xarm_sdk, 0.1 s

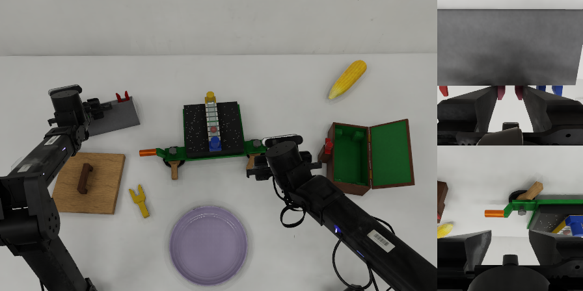R 345 -147 132, 71 7 -70, -10 100 0, 53. L 543 394 81, 79 23 -57, -28 96 0, 34. Camera -18 -20 885, 47 2 -88, 1 -100 -2
right.set_servo_cartesian([345.4, -147.3, 131.9, -179.9, 45.4, -174.2])
right.set_gripper_position(514)
left.set_servo_cartesian([542.9, 393.6, 81.3, 179.6, 55.0, -164.0])
left.set_gripper_position(329)

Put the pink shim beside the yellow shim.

right.set_servo_cartesian([345.3, -147.3, 131.8, -179.9, 45.5, -174.2])
right.set_gripper_position(521)
left.set_servo_cartesian([546.8, 393.5, 89.7, 179.8, 55.1, -164.0])
left.set_gripper_position(0)
